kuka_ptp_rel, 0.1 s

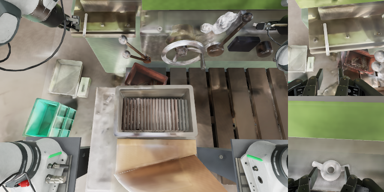R joints -22 27 6 -146 -21 211 0, 575 -510 133, 63 4 -78, 6 -100 0, 57. L joints -26 -12 14 -157 25 167 -30, 469 308 250, 39 -4 -92, -10 -99 0, 34. Camera 62 23 723, 29 2 -96, 1 -100 -2

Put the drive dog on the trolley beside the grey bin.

R: PTP_REL {A1 -0.54, A2 0.02, A3 0.58, A4 -0.06, A5 0.34, A6 -0.06, A7 -0.49}
R: GRIP(56.6)
L: PTP_REL {A1 0.02, A2 0.07, A3 0.01, A4 0.00, A5 0.02, A6 0.08, A7 -0.06}
L: GRIP(34.2)
